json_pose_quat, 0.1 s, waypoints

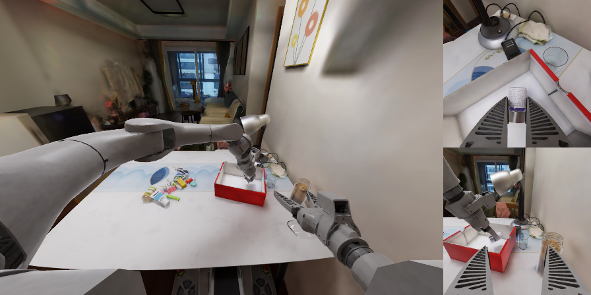R 216 -265 205, 93 -2 -36, -1 -100 1, 119. L 437 -156 82, 38 -28 -88, -73 -68 -9, 37. Base. Camera -118 26 614, 86 -2 -50, -2 -100 1
{"right": {"position": [0.216, -0.265, 0.205], "rotation": [0.009, 0.824, -0.003, 0.567], "gripper": 0.119}, "left": {"position": [0.437, -0.156, 0.082], "rotation": [0.054, 0.885, -0.396, 0.239], "gripper": 0.037}, "base": [0.000, 0.000, 0.000]}

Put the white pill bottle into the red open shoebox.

{"right": {"position": [0.215, -0.265, 0.205]}, "left": {"position": [0.442, -0.158, 0.065], "rotation": [0.053, 0.885, -0.396, 0.238], "gripper": 0.032}, "base": [0.000, 0.000, 0.001]}
